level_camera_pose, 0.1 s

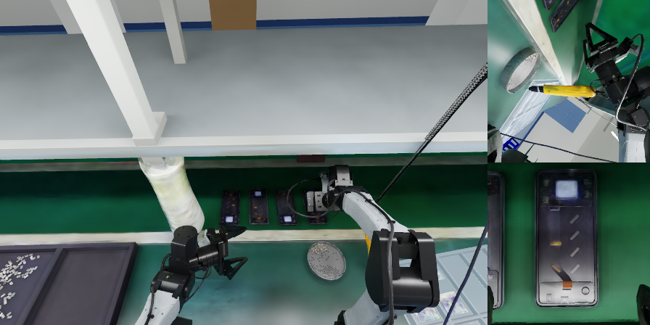R 283 737 466, 0 88 47, 100 -1 1, 97. L -17 659 274, 86 30 41, 0 -81 59, 97. Camera 839, -1 74 68, 100 2 0
R571684366500588547600499501097 L496665319586530541500419559097

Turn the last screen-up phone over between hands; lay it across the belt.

R571682366500588548600500501098 L496665319586530541500419559098
